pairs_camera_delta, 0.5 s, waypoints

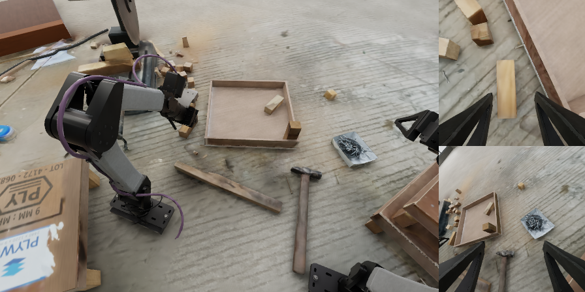R 477 -41 515, -6 -33 94, 90 39 19, 79. L -122 -110 824, 21 9 97, 91 33 -23, 56. Camera 701, 1 -57 -82

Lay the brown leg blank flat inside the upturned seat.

R: position x=+0 y=+0 z=+1 rotation rx=-0.3 ry=-0.1 rz=-0.4 grip=-1 | L: position x=-12 y=+0 z=-3 rotation rx=+2.1 ry=-0.1 rz=-0.2 grip=+1
